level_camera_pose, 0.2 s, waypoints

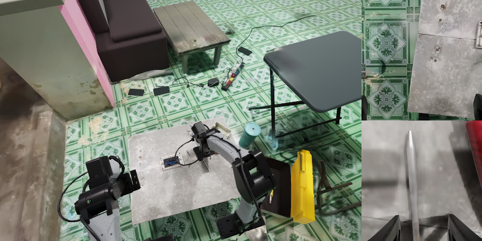R 118 879 299, 0 100 3, 90 -1 43, 43. L -222 671 119, -11 94 32, 94 0 34, 97. Camera 893, 0 86 50, 100 0 0
R529720325500600503590499543043 L445668280489594532594500534097

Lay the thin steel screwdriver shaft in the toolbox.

R529722322499600500590501544000 L445668280489594532594500534098
